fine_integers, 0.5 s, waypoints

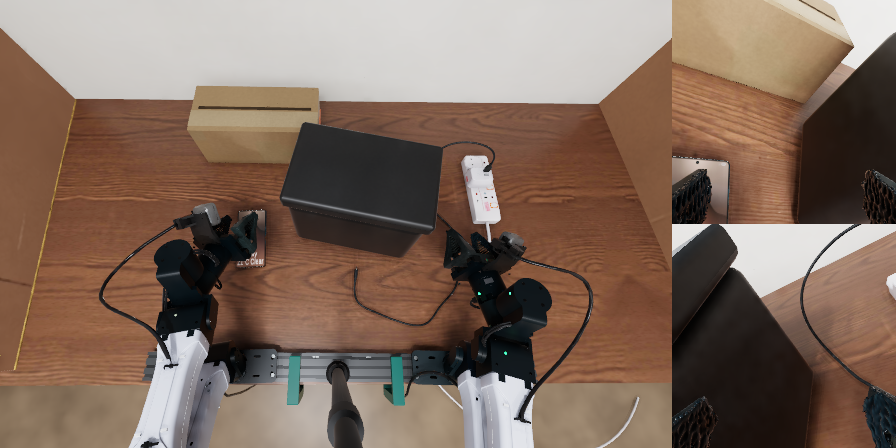R 261 -248 195, 96 16 -22, 5 -89 -45, 72. L 301 230 174, 90 -29 -33, -11 -87 48, 72. Camera 54 30 802, 36 -1 -93, 0 -100 2
26114,-24814,19509,-21616,3364,-16546,7161,30089,23044,17431,22233,2444,14436,7217

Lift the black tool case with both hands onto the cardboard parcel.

27703,-23524,22595,-18954,5057,-13360,6056,34820,20142,21137,19706,3306,10760,6079
